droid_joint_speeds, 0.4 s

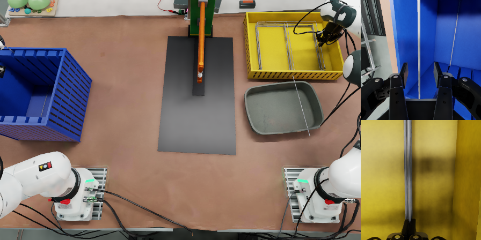R joints -3 57 -15 -67 12 120 -16, 728 -698 49, -5 -2 -100, -4 -100 3, 4. L joints 24 -22 3 -143 31 129 9, 390 797 329, 2 44 -90, -3 -90 -44, 45. Camera -48 32 1041, 33 3 -94, 0 -100 -3

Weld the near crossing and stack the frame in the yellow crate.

[0.00, 0.00, 0.00, 0.00, 0.00, 0.00, 0.00, 0.80, 0.00, 0.00, 0.00, -0.01, 0.00, 0.00, 0.00, 0.95]
